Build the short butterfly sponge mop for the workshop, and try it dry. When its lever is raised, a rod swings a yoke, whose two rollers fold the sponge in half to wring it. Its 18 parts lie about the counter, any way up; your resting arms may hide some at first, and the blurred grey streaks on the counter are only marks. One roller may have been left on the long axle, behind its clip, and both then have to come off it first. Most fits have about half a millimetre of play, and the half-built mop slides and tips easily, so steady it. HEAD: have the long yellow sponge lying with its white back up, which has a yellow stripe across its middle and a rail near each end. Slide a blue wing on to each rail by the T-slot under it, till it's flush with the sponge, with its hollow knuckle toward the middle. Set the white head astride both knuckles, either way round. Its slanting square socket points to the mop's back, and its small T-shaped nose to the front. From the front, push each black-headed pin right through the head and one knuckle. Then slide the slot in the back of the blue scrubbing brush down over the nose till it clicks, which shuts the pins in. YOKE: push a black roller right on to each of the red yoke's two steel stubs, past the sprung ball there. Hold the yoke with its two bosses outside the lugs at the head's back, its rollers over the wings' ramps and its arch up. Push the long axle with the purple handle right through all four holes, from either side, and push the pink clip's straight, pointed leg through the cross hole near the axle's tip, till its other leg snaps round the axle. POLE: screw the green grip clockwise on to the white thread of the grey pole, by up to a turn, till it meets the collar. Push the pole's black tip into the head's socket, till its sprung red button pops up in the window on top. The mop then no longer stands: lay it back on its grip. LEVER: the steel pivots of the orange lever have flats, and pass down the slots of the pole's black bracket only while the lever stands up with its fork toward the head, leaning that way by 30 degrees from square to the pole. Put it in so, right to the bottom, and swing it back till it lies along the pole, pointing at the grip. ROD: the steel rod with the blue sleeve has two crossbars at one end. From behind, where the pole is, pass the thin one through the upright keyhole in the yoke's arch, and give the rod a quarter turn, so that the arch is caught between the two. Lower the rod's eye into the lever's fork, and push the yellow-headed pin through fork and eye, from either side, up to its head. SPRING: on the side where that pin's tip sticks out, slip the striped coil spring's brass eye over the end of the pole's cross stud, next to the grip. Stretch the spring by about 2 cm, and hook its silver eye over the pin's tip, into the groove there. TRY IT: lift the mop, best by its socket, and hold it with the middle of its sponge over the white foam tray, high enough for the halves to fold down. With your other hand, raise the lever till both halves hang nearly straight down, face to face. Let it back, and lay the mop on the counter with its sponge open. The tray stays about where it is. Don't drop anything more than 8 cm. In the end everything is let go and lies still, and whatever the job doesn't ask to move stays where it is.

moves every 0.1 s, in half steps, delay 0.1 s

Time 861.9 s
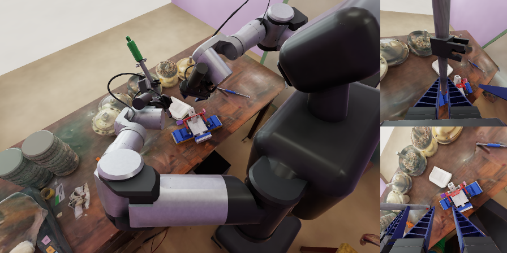C558 R503669388478589540596526495046e571595401 L473670389507559580592465517017e472599275

R517570505525478491500 L518554536501516452490e518642542
R516564507524480492500 L511564529503512453490e530626558
R511546502517488494500 L496550516500504470490
R510548507518486492500 L488520507501498490490
R509556514524480492500 L490500505
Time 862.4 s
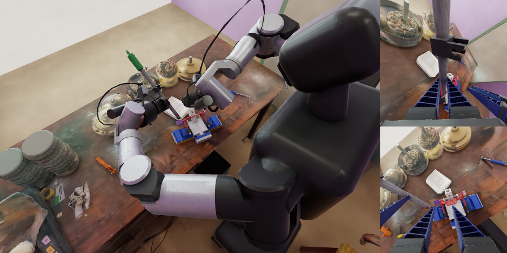C558 R505683391475581554597519516046e567601397 L477683395534554577580440506017e476623284

R512544508515488492500e491532489 L496498502
R509536505514490494500e491530489
R503536511518488495500
R510540510517486494500
R506524508510492495500
